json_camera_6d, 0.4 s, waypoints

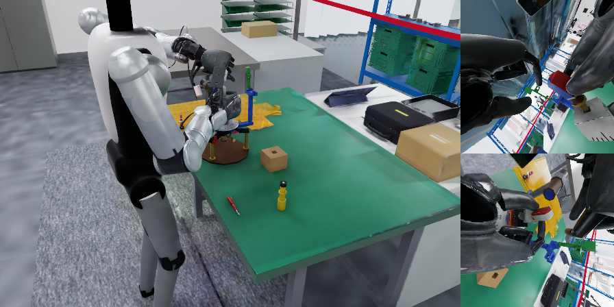R -27 -228 1403, -31 -38 87, 95 -13 28, 16, tips 64 135 60, 40 128 141, 26 99 68, 2 107 72, -20 113 68. L 3 -284 1415, 73 38 57, -43 -40 81, 27, tips 50 -125 89, 6 -129 146, -8 -97 68, -29 -99 69, -49 -97 67. Camera 768, 0 -86 -51
{"right": {"position": [-0.027, -0.228, 1.403], "rotation": [-0.007, -0.914, -0.405, 0.951, -0.131, 0.280], "gripper": 0.016, "thumb": [0.064, 0.135, 0.060], "index": [0.040, 0.128, 0.141], "middle": [0.026, 0.099, 0.068], "ring": [0.002, 0.107, 0.072], "little": [-0.020, 0.113, 0.068]}, "left": {"position": [0.003, -0.284, 1.415], "rotation": [-0.534, 0.835, 0.130, -0.426, -0.399, 0.812], "gripper": 0.027, "thumb": [0.050, -0.125, 0.089], "index": [0.006, -0.129, 0.146], "middle": [-0.008, -0.097, 0.068], "ring": [-0.029, -0.099, 0.069], "little": [-0.049, -0.097, 0.067]}}

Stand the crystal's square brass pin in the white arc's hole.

{"right": {"position": [-0.027, -0.226, 1.406], "rotation": [-0.011, -0.911, -0.412, 0.952, -0.136, 0.276], "gripper": 0.000, "thumb": [0.064, 0.135, 0.060], "index": [0.040, 0.128, 0.141], "middle": [0.026, 0.099, 0.068], "ring": [0.002, 0.107, 0.071], "little": [-0.020, 0.113, 0.068]}, "left": {"position": [0.003, -0.284, 1.414], "rotation": [-0.535, 0.835, 0.130, -0.425, -0.399, 0.812], "gripper": 0.031, "thumb": [0.050, -0.125, 0.088], "index": [0.006, -0.128, 0.146], "middle": [-0.008, -0.097, 0.068], "ring": [-0.029, -0.099, 0.069], "little": [-0.049, -0.097, 0.067]}}
